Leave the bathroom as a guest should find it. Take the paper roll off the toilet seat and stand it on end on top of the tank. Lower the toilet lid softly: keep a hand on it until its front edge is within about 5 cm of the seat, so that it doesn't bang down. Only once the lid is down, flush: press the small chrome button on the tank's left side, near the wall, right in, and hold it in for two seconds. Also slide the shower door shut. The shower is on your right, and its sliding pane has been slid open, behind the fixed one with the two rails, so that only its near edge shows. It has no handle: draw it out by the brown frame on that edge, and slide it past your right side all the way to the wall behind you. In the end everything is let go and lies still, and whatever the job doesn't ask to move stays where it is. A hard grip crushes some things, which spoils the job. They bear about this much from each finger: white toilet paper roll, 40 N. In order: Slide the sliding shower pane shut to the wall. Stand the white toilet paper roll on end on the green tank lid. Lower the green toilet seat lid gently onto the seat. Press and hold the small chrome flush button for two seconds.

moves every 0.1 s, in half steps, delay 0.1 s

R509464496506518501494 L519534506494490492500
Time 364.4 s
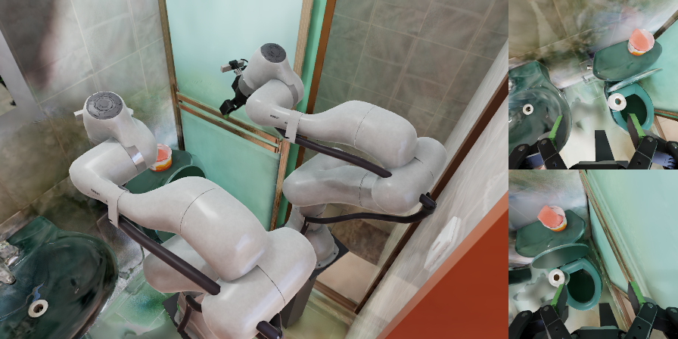C547 R490688497470586541580499560088e597648391 L404685428472587540579498562087e508642319

R519430492511536502494 L540566511488478484500
R534378486520560503484 L568614520478462472500
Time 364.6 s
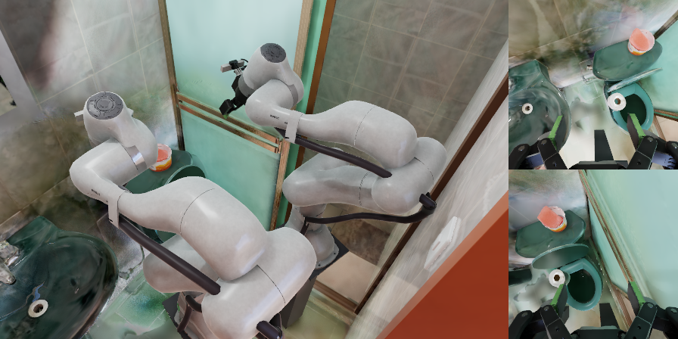C547 R489687497471586541582500558084e596648391 L405686428472588538577497563087e508642320

R551336481527578500490 L587644529472452464500
R567310480532592500481 L596662532468446459500
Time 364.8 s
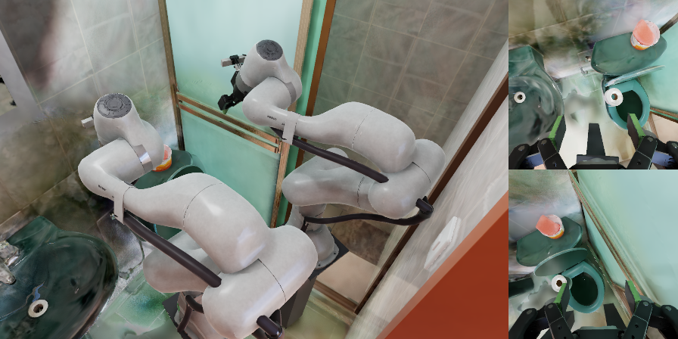C547 R490680496475585547588499547076e594649387 L410695429475592531571495570087e508640322

R574302477534596500490 L598668534467444457500
R580304478534598500481 L595668533467444457500
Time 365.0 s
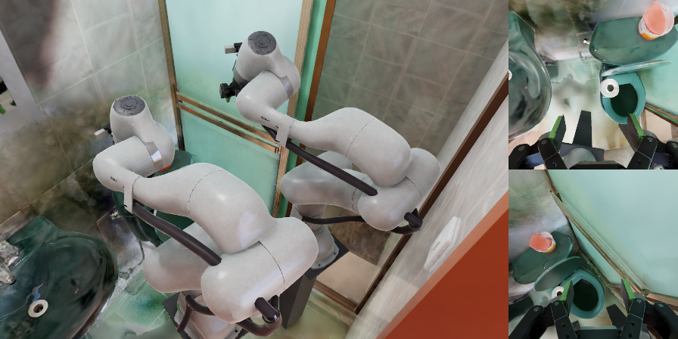C547 R493667495487581557596497527067e587651381 L418707432480596521560495580087e508636326

R581308479533600501489 L596668535468444454500
R585312481533592501480 L591670538468442454494
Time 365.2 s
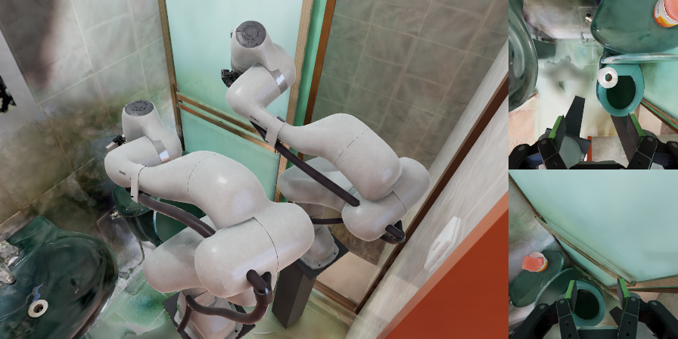C547 R498654493501576565600496503057e578653376 L425719433488599511548496588087e504631333

R586312483532586500489 L585674540469442453494
R588316486531564495480 L576682542469440453493
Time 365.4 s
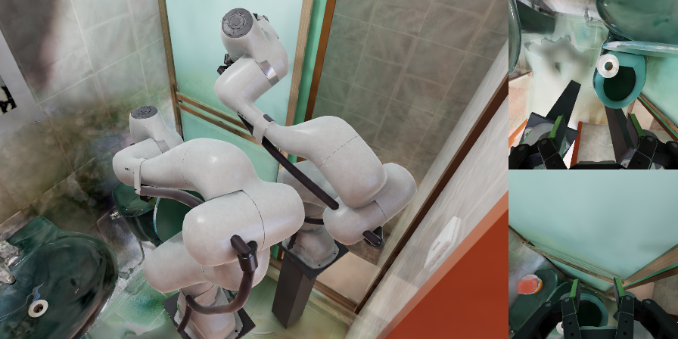C547 R504640492516570570598498480046e567654373 L432732435498600502534499594085e499624342

R588320486530546491490 L568684545468440452500
R592326491529534489481 L555690547477434467500
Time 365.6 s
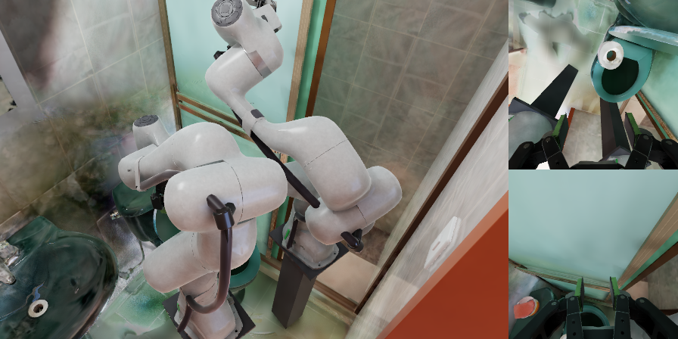C547 R511627491528563572594499465036e559654372 L438745436508600495520504598081e489619354

R595330492527526486490 L546696551484430482500
R604334495524524485481 L536702548492426499500
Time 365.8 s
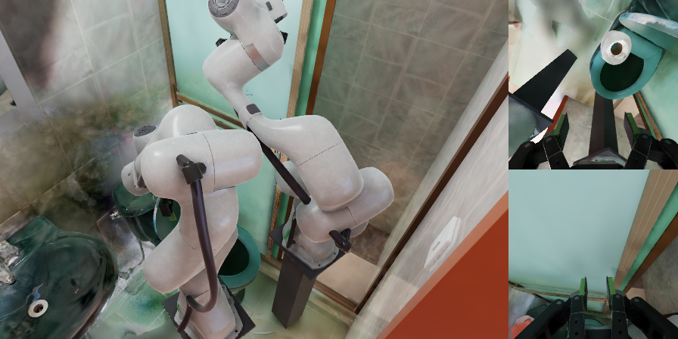C547 R517615490536556575590500457027e555653372 L442758438516598491505508600080e477615368

R609336499523522484490 L531702540495424506500
R608342500521522485482 L519700533495424511500
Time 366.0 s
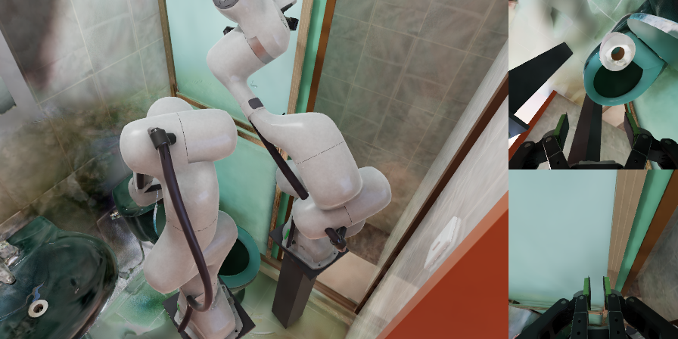C547 R525603489541549577588500452017e553653372 L444773441517598492486510598080e465617382

R602348502521520485491 L509704526495428513500
R579374505518516487488 L499702523495430513495
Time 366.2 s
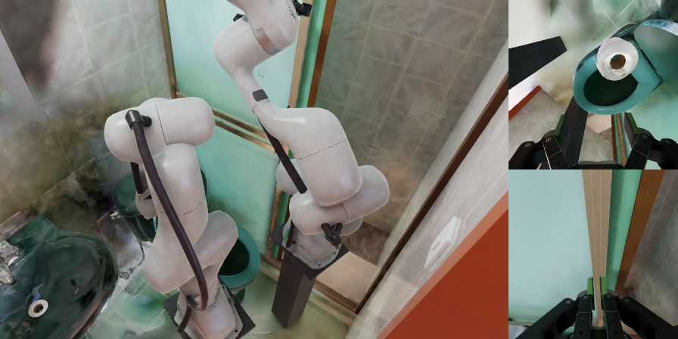C547 R533592488547543577585500448008e552651374 L445787442515599495466510594080e453622396

R562396508515514490500 L491702521496434515495
R537432508509510491500 L488670518495446513495
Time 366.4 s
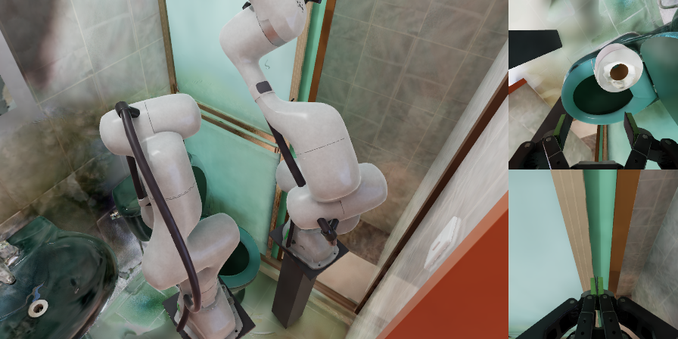C547 R539583488551538577583501445002e550650375 L445800443512599497450509586078e445632410

R521456505505506494500 L489636515496456512500
R511472505503504493500 L488582514497472510500
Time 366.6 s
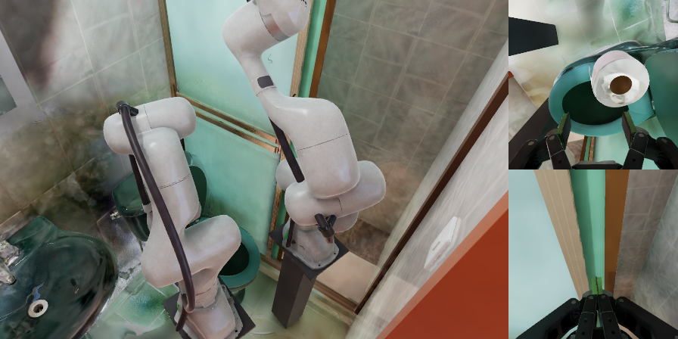C547 R541580488553536577582501443000e549649376 L445813444510599497438509578075e440644422

R510478503 L488538514499484506500
R510480503 L488506511501492504500
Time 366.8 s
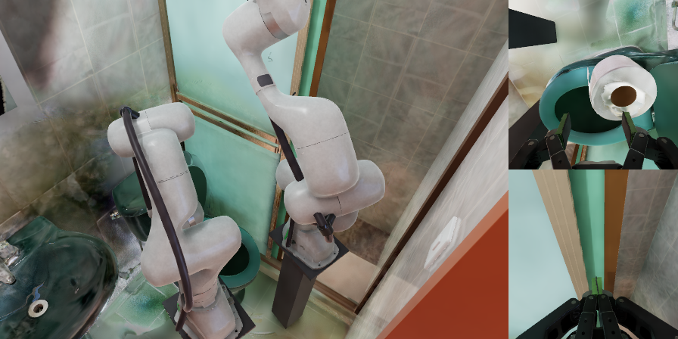C547 R541579489553535577582501443000e549648376 L445821444509600496433509574075e439652427

R507482503 L489490508501496504500
R505484504 L491486504
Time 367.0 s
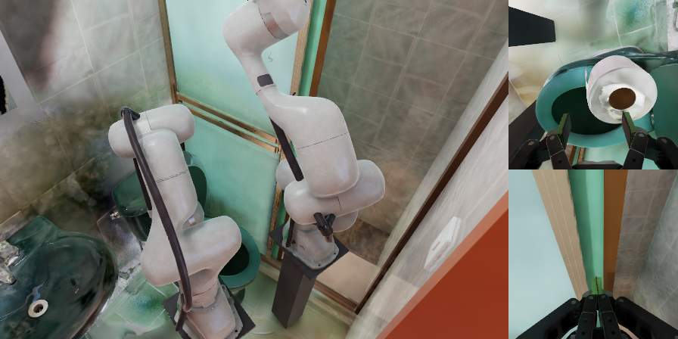C547 R542578489554534577582501443000e549648376 L445822445509600497432508573075e438653429

R503488505 L493488500
R502492503 L494488502
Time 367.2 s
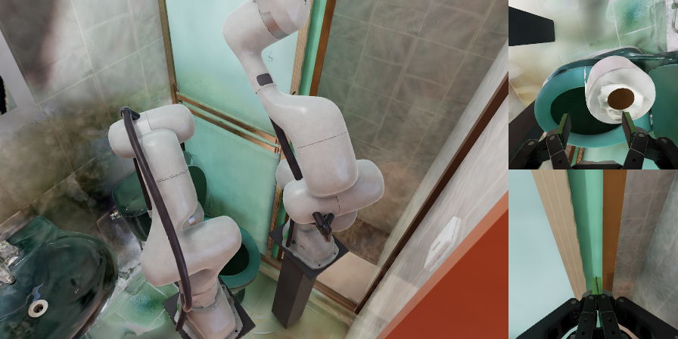C547 R542577489554534577582500442000e548648377 L444822445508600497432508573075e438653429

L497488502
L500490500
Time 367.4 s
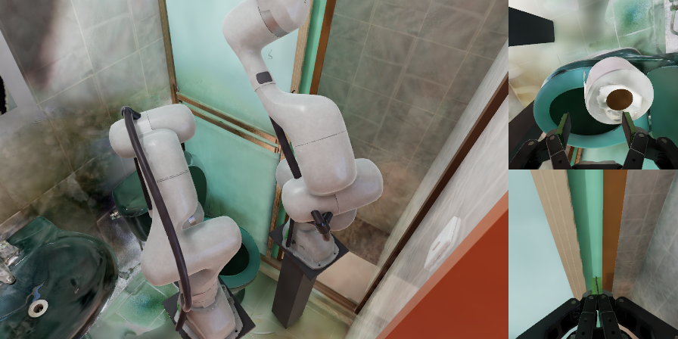C547 R543576489555533577581500442000e548648377 L444822446508600497431508572075e439653429

L500492497
R499504498 L503494493
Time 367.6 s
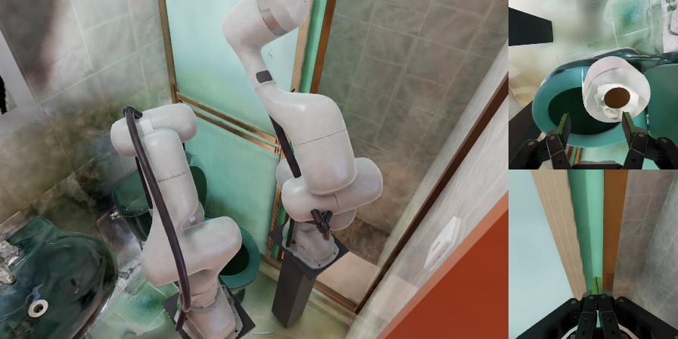C547 R543576489555533577581500442000e548648377 L444821447507600497431507572075e440652429

R499504498 L502498489
R499504498 L502498489
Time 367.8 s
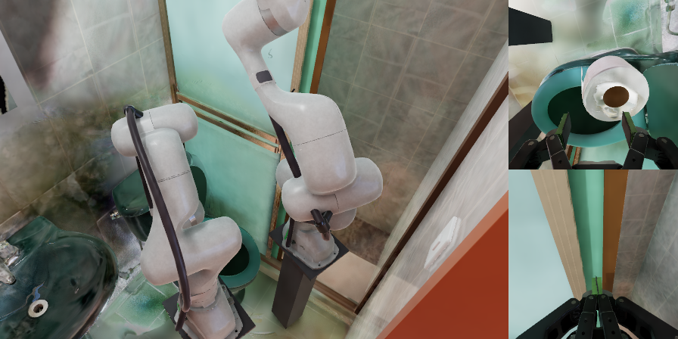C547 R543576489555533577581500442000e548647377 L444821447506600497431506572075e440652429

R499504498 L501498492
R499504498
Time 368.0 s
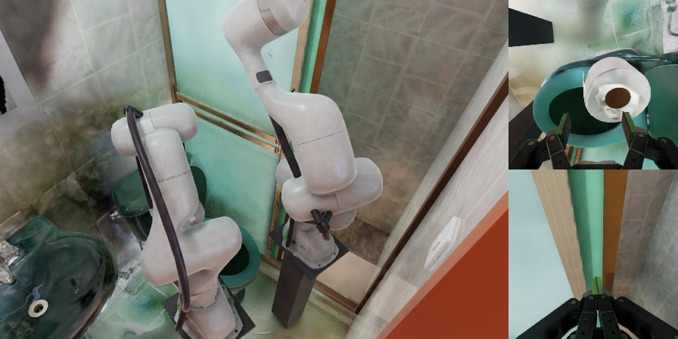C547 R543576489555533577581500442000e548647377 L444821446507600497431507572075e440652429

R499504498
R499504498
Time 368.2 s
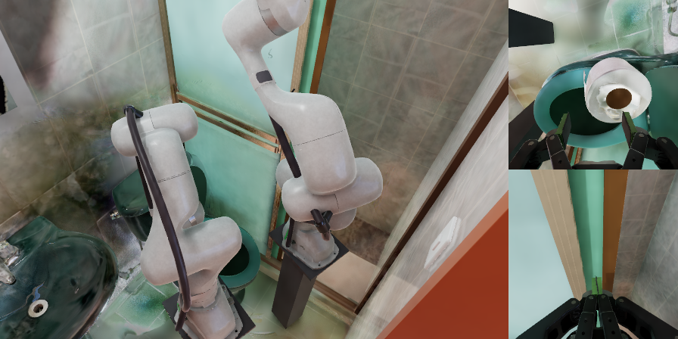C547 R543576489555533577581500442000e548647377 L444821445507600497431507572075e440652428

R499504498
R499504498
R499504498
R508506511 L499530496
R519510526 L497560490
R527510538 L500592490
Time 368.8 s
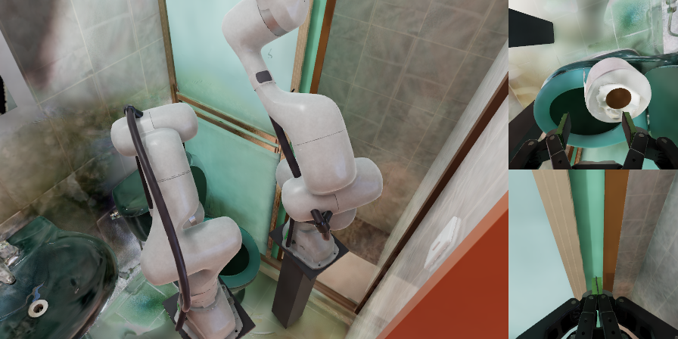C547 R543576489555533577581499442000e548647377 L444821445507600496431507572075e440652428

R532506546 L501620494
R530504545 L501618504
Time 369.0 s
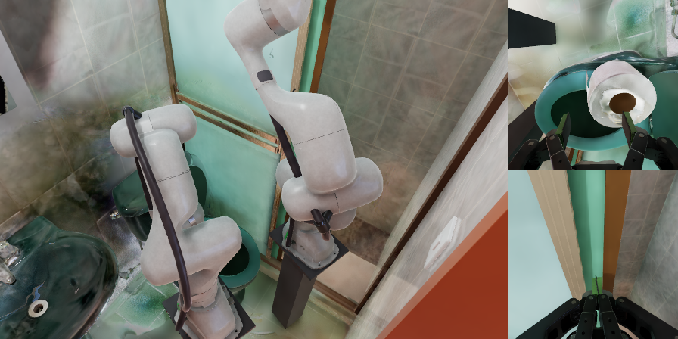C547 R544577491555534576581499442000e548647377 L444824443507600495430508571075e439655430

R523502540 L501606509
R518500532 L498578511506506501500
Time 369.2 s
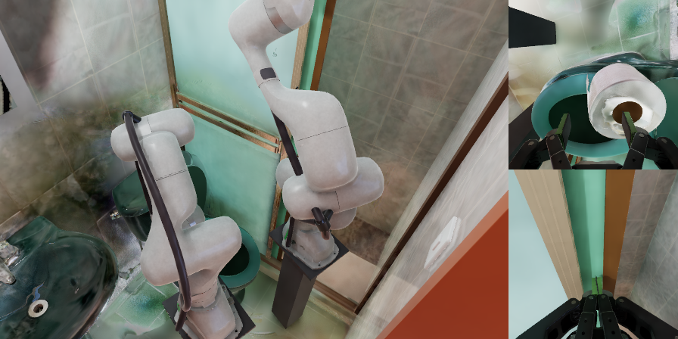C547 R546577494555534576581499441000e548647378 L444830442507600495429509570075e437661432

R513498525 L496552512506506501500
R510498517501502502500 L495534511506506501500
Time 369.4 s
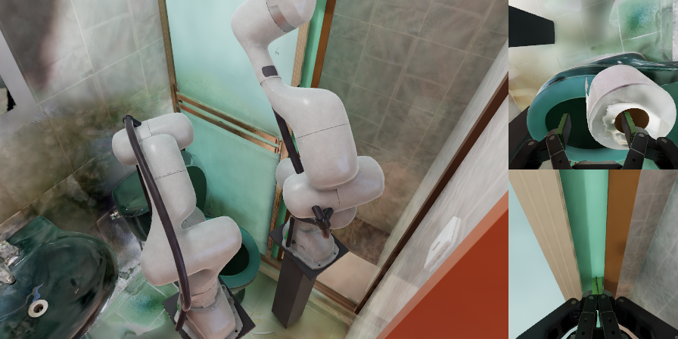C547 R547577496555534576581499441000e548646378 L445834443507600495429509570075e436666434

R509498513501506502500 L495526511506508501500
R534498496501514502500 L495524511506508501479
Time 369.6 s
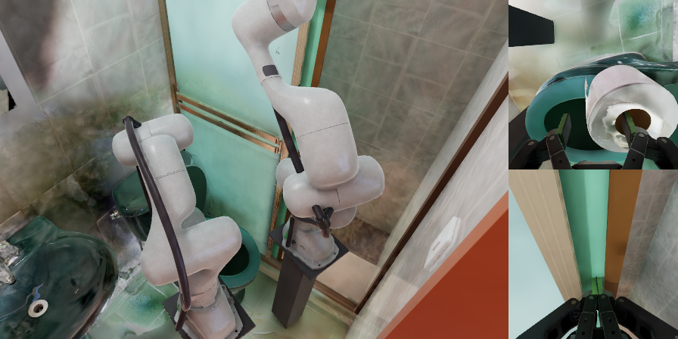C547 R548577496555534576581499441000e548646378 L445835443507600495429509570075e436667435

R558498481501520502500 L496524508504508499479
R593500458502522503500 L497524507503506500468
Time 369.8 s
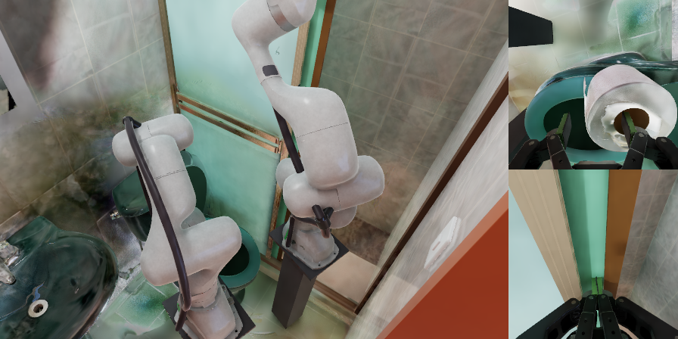C547 R548577496556534576581498441000e548646378 L444835443507600496430508571067e435667435

R624500439502520503500 L498522504502504499483
R656500419502520503500 L500516503502502499478
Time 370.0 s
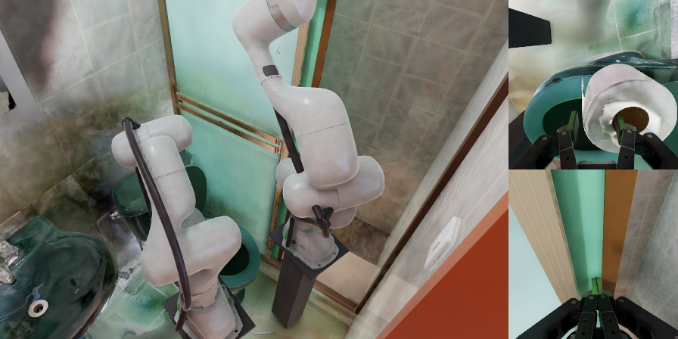C547 R549577495557534575580499440000e549647378 L444837444507600496431507572049e435668435

R680500404501520502500 L500510500500500500489
R691502396502518499500 L501506502500500500476
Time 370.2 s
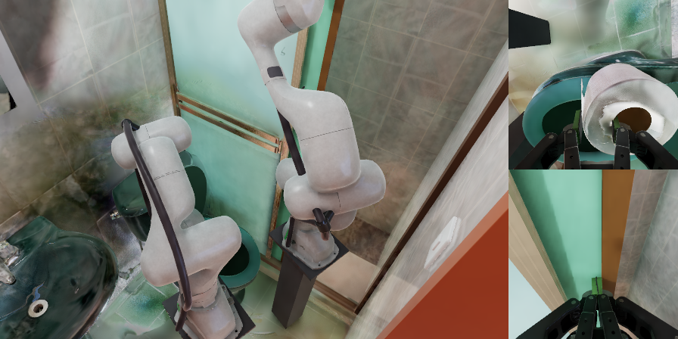C547 R555577491558535574578500438000e549648376 L444837444507600497432507572041e434670435

R693504395502518499500 L500504503500500500478
R685506401502514499500 L501476502500500500478
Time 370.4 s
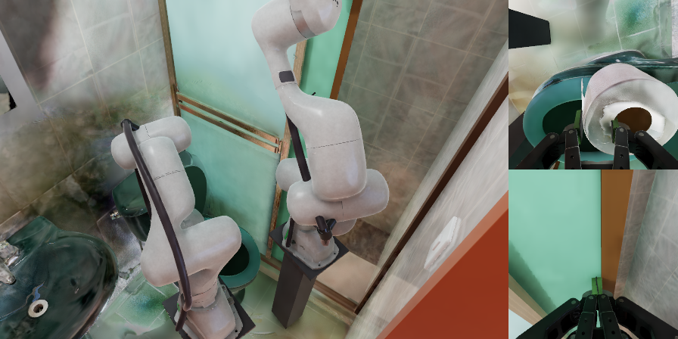C547 R566576484560535572577500436000e552651374 L444837444507600497432507573040e434670435

R672510410500512497500 L503448500500500500478
R660512418500510497500 L515416497
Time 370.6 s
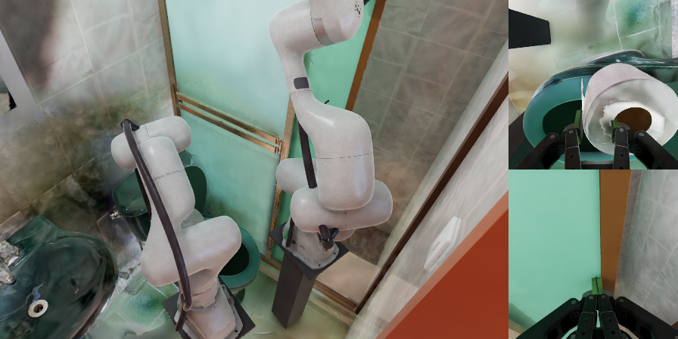C547 R578576476562534570575501433000e554655371 L444837444507600497432507573040e434669435

R649512426500508497500 L527384493
R642512431499508498500 L535374487
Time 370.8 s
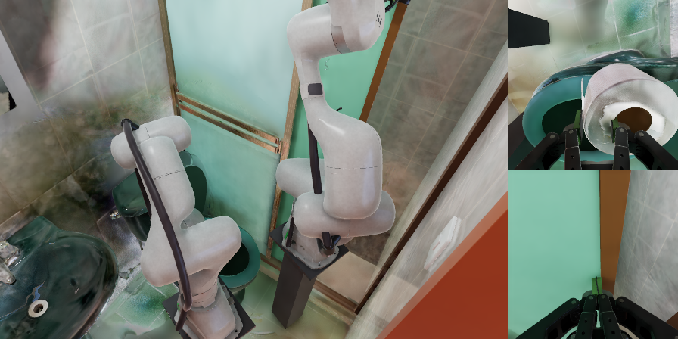C547 R589576470564534569573500432000e556658369 L444836445507600497432507573040e434668434

R641514432500506500500 L537376479
R639514433 L529402475496494501490
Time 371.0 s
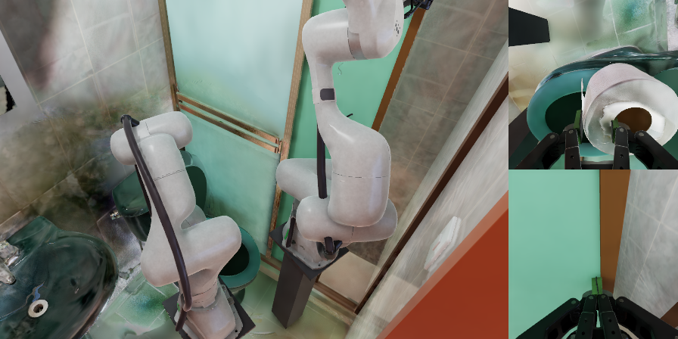C547 R598576464566534568572500430000e558661367 L446830445507600499433506574040e436662433

R641514432500504500500 L520428476496494501490
R644514430 L517450478494492502490
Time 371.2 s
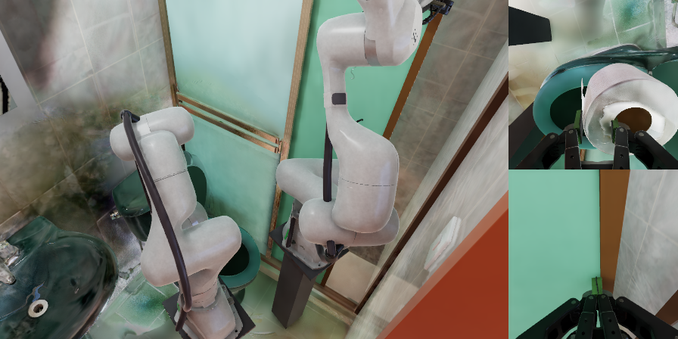C547 R607576458566533567571500429000e559663366 L447825445507600499434505575040e438657431

R644514430498504501500 L513464481493492500490
R632514438 L514468485494492499490
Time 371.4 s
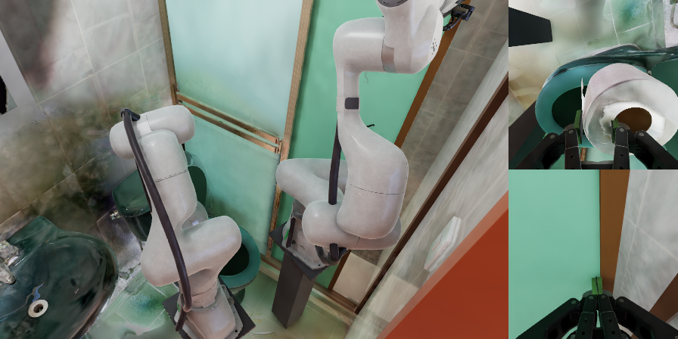C547 R615576453567533566570500429000e561664365 L447823444507600499434505575040e438655430

R621514446498504501500 L512468486494492499490
R600514458 L510468493496494501490
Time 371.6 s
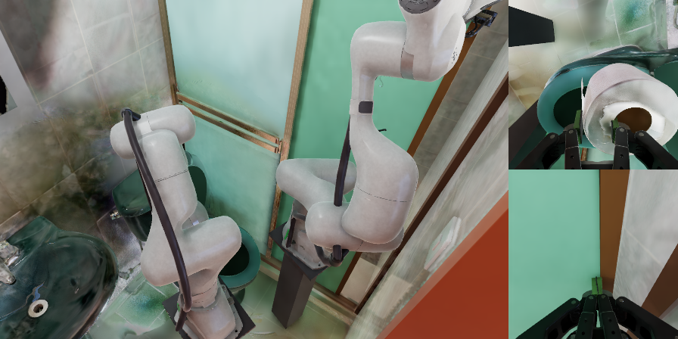C547 R624576447568533565569500428000e563665365 L448823443507600498433507574040e439655430

R582512471 L504468499
R565512481 L500474507
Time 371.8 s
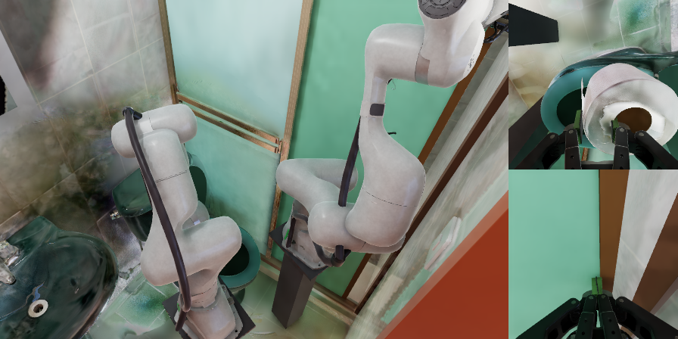C547 R632576442569534564568500427000e564666365 L449822441508600496432508573040e440653429

R555510488 L496482508
R549510492 L493494505
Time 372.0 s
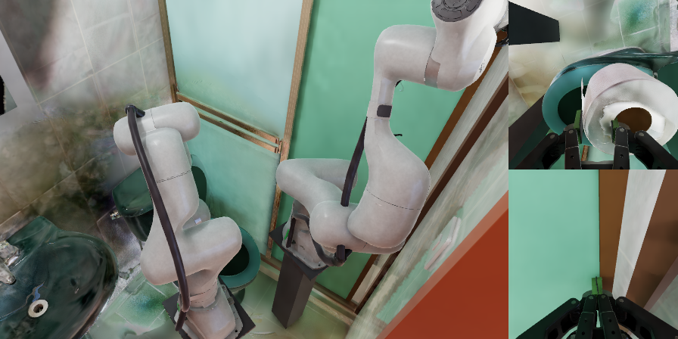C547 R636576440570534563567500426000e565666365 L450819442507600496431508572040e442651428

R547510494 L494504502
R547510494 L496510501
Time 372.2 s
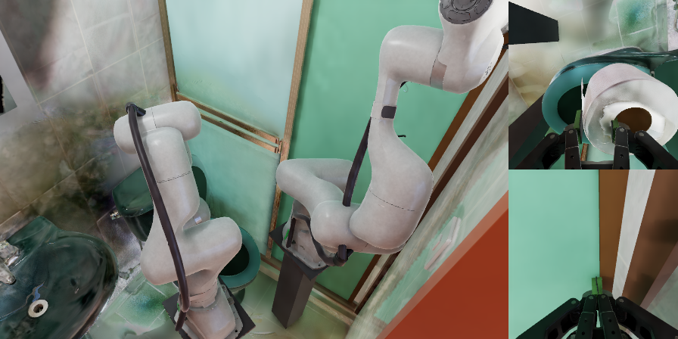C547 R638576438569534564568500426000e566666365 L450818442507600496431507572040e443649428

R549510492 L496512501
R542510497 L496512501
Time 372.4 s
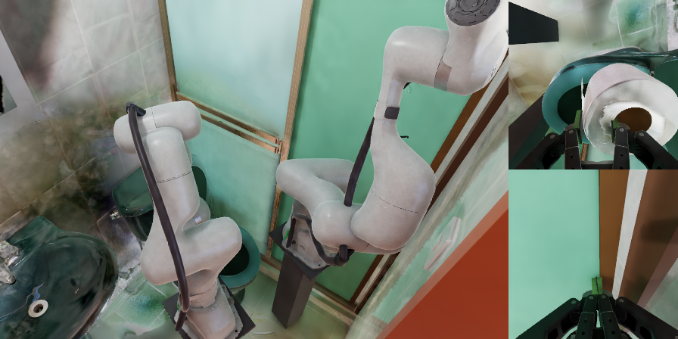C547 R639576437569534564568500427000e566666365 L450818442507600496431507572040e443649428

R536510502 L496510501
R500500500500500500500 L500500500
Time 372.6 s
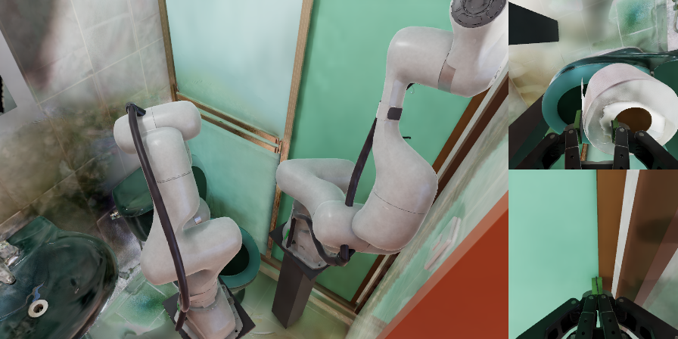C547 R640576436569534564568500427000e567666365 L449818442507600496431507572040e443649428

R500500500 L500500500
hold
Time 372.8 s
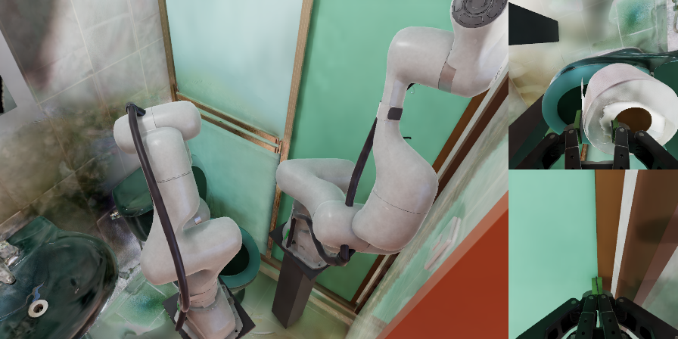C547 R641576436569534564568500427000e567666365 L449818442507600496431507572040e443649427

hold
R481500479 L505462504500498500490
R461500459 L509426506497496500490
R426500457500500500514 L517370510494494499490
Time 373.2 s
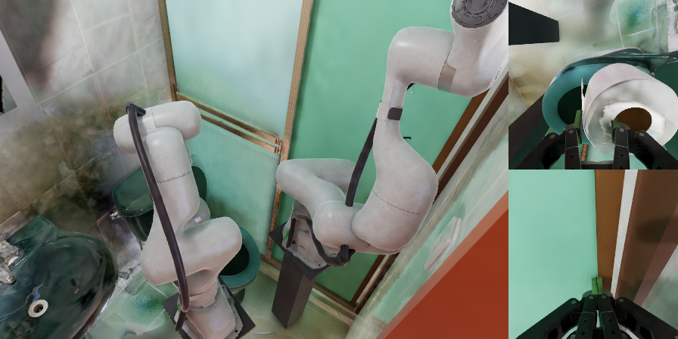C547 R640576436569534564568500427000e567666365 L449817442507600496431508572040e443648427

R395506459498500501512 L524320513494492499490
R385510479500498503534 L525282514496492501490
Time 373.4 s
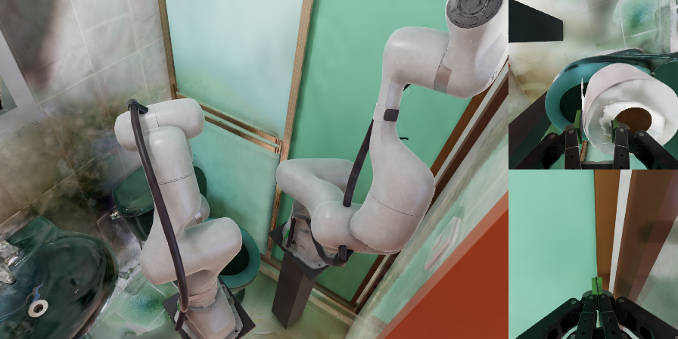C547 R636575433570533563567499426006e565666365 L450812443509599493429511570040e448642423

R387514497500498503522 L527264510497490502490
R399516510501498504540 L522264504498490501490
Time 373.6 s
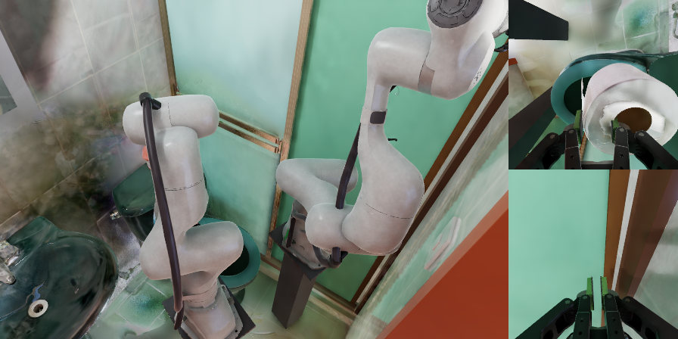C547 R628574431570533563568497426019e562667364 L450799445509599491428513568040e457631413

R409520520502498506537 L513272498497490500490
R418524526503498508540 L491286494501496502490
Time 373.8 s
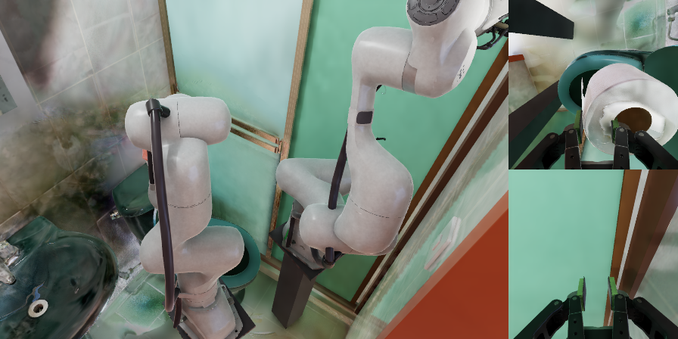C547 R621573431570533563568497426041e559666364 L453782447510599489426515565040e464621395

R422524526503500508540 L472296498505502504490
R445524519503500508528 L451304503507508507490
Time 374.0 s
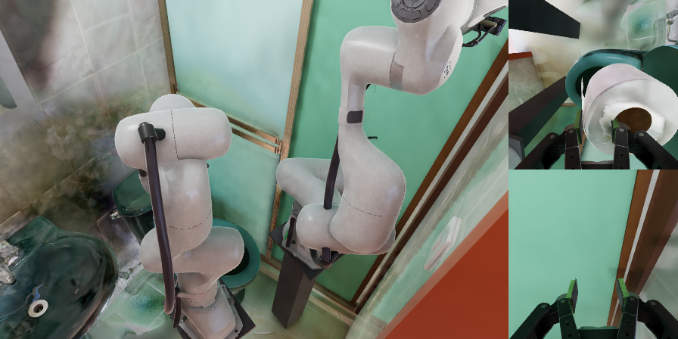C547 R616573433570533563568497427066e557666364 L453767447511599488425516564040e465616377

R464524511502500506516 L437308508509512509490
R479524505503500508500 L420308515508514511490
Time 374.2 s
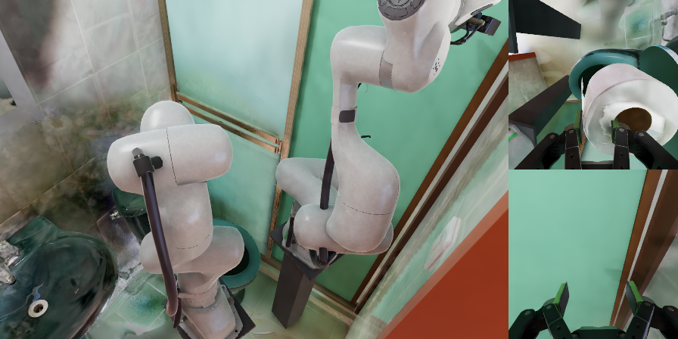C547 R612573434570533563568497426085e556666364 L451753446511599488426516566040e466615363

R486524505503498508500 L409310520509516513490
R486522505503498508500 L389328534509520513490
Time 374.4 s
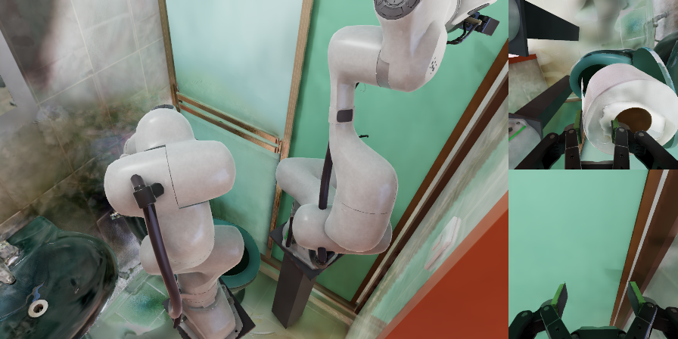C547 R612573435571533563567497426087e556666364 L447740447509599490427514567040e468616353

R486522505503498508500 L373344546509522513490
R488520501503498505500 L359420571508524514490
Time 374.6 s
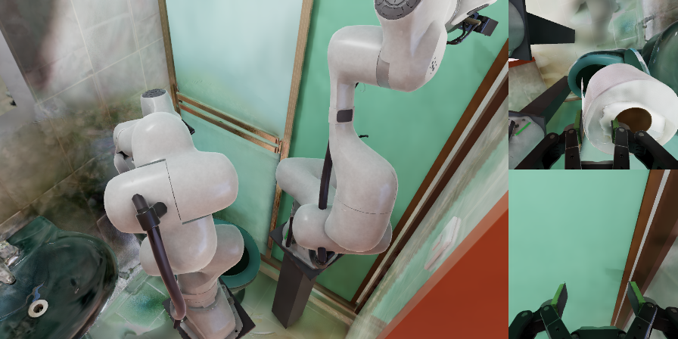C547 R611574435570533563568498427087e556666364 L441727448507599492430510571040e469617347

R493516497 L349488592505524514490
R495510496 L354562606502524513490
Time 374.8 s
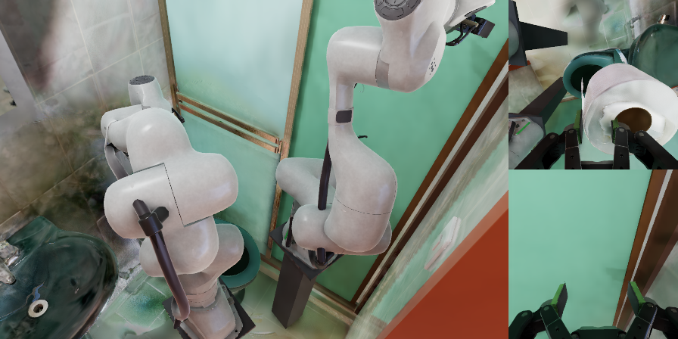C547 R610575435569534564568499427087e555667364 L433719452505600496433506574040e469617347

R498506497 L356612619500522514490
L361640626498520514490
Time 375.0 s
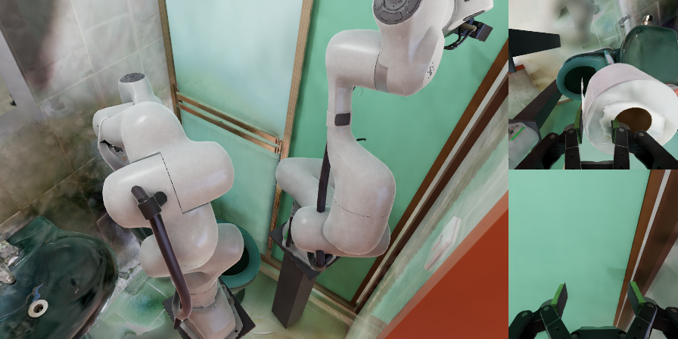C547 R610576435569534564568500427087e555668363 L424722457504600499436503577040e467616354

R501496502 L364646626498520514490
R501494504 L380636614498518511490
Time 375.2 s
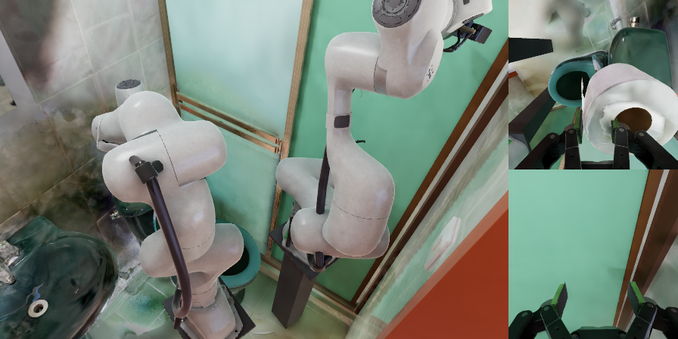C547 R610577434569534564568500427087e555669363 L416732464501600499439501580040e463615368

R501492504 L396624603501518509490
R501492504 L422608580503512508490
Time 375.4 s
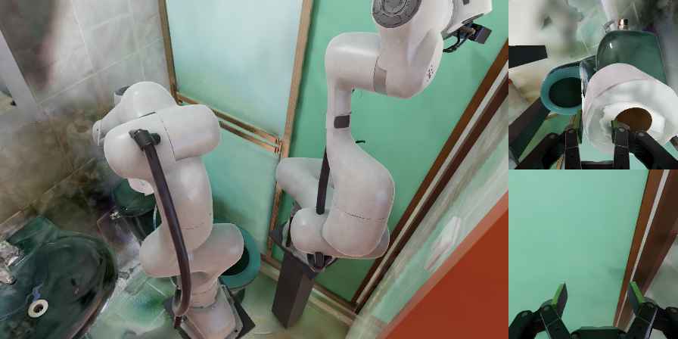C547 R610577435569534564568500427087e555669363 L409743471499600498442501582040e459617382

R501492504 L441594562502510506490
R502492503 L460582543503506505490
